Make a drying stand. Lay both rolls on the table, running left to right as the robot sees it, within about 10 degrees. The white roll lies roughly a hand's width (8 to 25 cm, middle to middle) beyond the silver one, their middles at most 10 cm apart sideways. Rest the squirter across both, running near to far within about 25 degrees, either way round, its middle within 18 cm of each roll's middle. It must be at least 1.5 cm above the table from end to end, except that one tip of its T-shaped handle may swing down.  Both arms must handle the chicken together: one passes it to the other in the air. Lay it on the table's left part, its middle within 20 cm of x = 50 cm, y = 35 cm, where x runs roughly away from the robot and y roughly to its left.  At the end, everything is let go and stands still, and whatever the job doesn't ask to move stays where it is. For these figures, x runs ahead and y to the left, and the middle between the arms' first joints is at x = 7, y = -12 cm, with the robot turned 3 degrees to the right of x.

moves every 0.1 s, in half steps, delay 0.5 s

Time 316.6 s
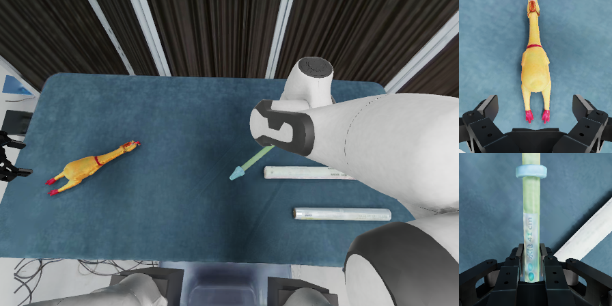C568 R541686338497600499567502426016e550551244 L357665311530594516550499413085e416546233

R585488448504462495490
R586488447504460495490
R582488449503462492490
R584490447503460492490
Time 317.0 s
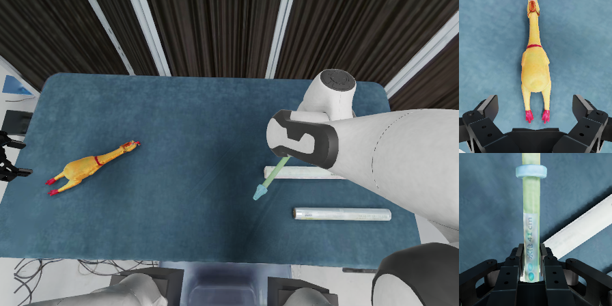C568 R551686330497600499580501440016e554549239 L357665311530594516550499413085e416546233

R585490446502460494490
R580490449502462494490
R585494448502460494490
R586498447502460494490
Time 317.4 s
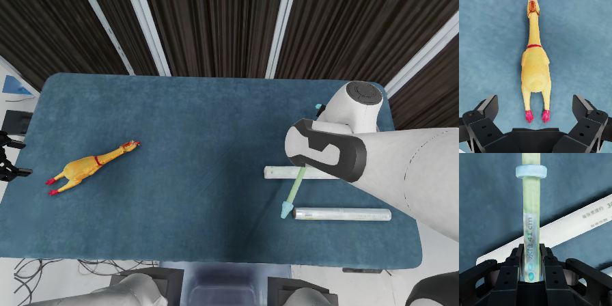C568 R562686322497600499590502456016e557547233 L357665311530594516550499413085e416546233

R581500450502462494490
R572522456502468494490
R559538467502476494490
R549548474502482494490
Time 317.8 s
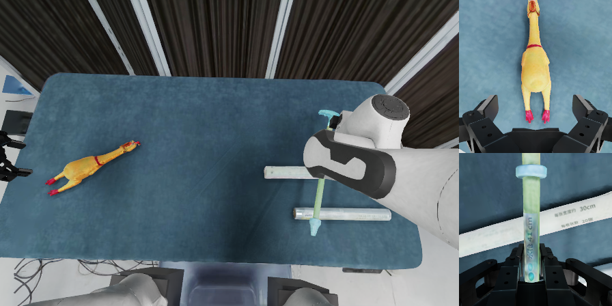C568 R573685314498600499597502474016e560546228 L357665311530594516550499413085e416546233

R543552482499486494490
R535544493498490496490
R529542501498494496490
R521540508
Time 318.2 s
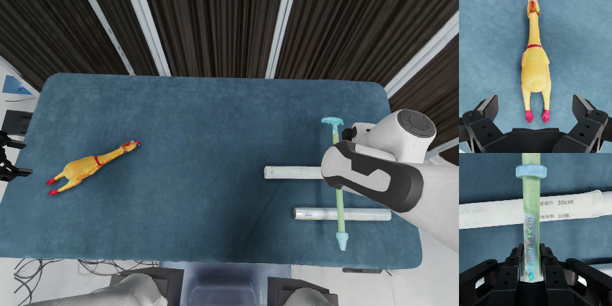C568 R583687306498600500600502491016e562545224 L357665311530594516550499413085e416546233

R520540510
R517538510
R514538511
R512536511
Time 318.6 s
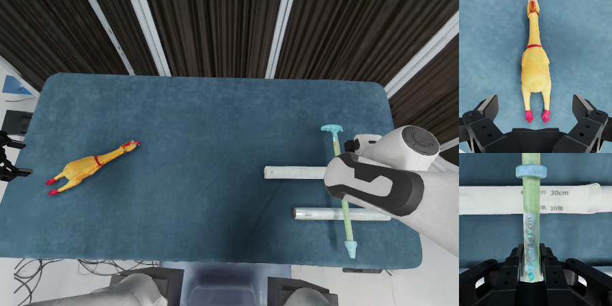C568 R587692302498600501600502498016e563545226 L357665311530594516550499413085e416546233

R511534513
R509532514
R509526514
R509520514
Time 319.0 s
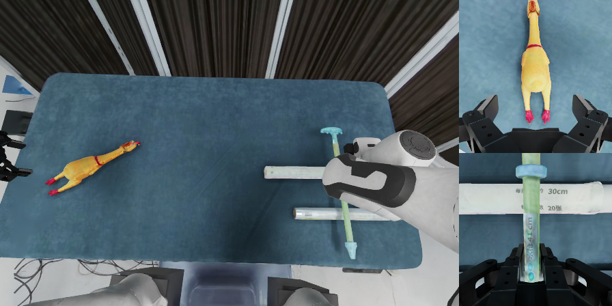C568 R588696301499600501600501498016e563546230 L357665311530594516550499413085e416546233

R511516516
R511514516
R511512516
R511514516
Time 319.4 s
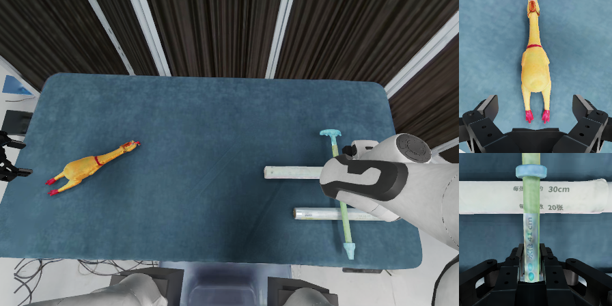C568 R588699301499600501600501498016e562547234 L357665311530594516550499413085e416546233

R511512516
R511510513
R508508509
R506504505
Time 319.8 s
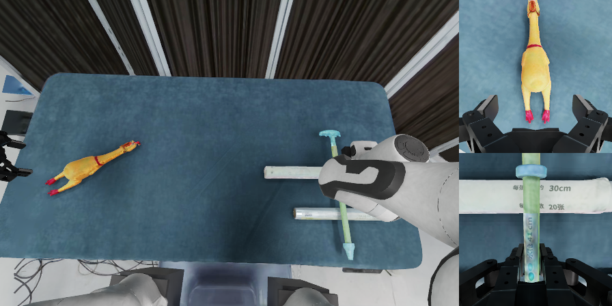C568 R588700301499600501600501498016e562548235 L357665311530594516550499413085e416546233

hold
R498496499
R497494498
R497494498
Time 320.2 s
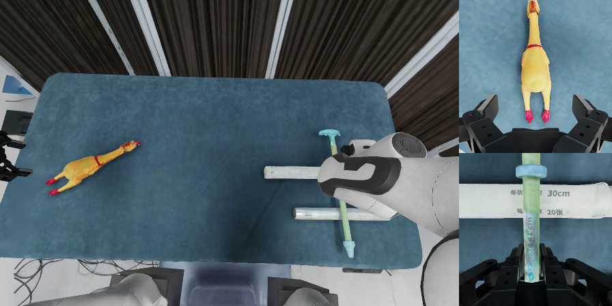C568 R589701303500600500600500499016e562549237 L357665311530594516550499413085e416546233

R497494498
R497494498
R497494498
R497494498
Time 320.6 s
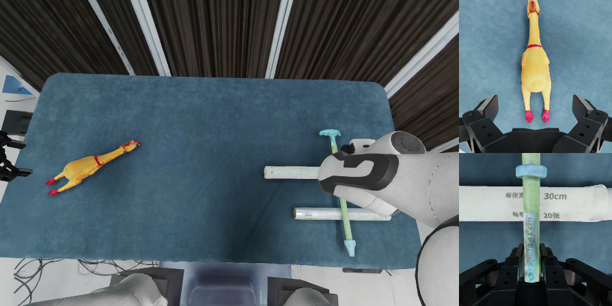C568 R590702303500600500600500499016e562549239 L357665311530594516550499413085e416546233

R497494498
R497494498
R497494498
R497496498
R496496495
R496498495
R498500493
R498500496
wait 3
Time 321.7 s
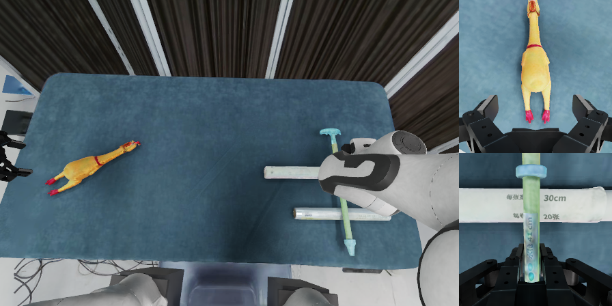C568 R590701304500600500600500499016e562549239 L357665311530594516550499413085e416546233

hold
R500500500498500499530
R500500500498500499530
R500500500498500499530
